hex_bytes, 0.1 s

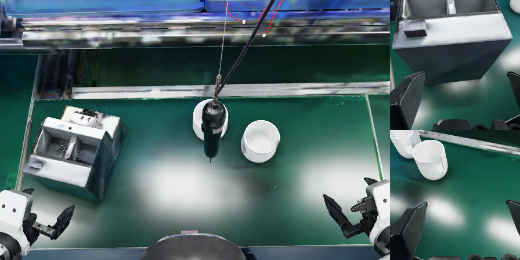R 278 710 163, -30 57 76, 93 2 35, 81. L -270 727 148, 32 59 74, 93 -3 -38, 81. Camera 868, 0 93 37, 100 0 0

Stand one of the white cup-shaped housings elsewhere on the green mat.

82D7F48A984B7977ED7DC800800800800800800000
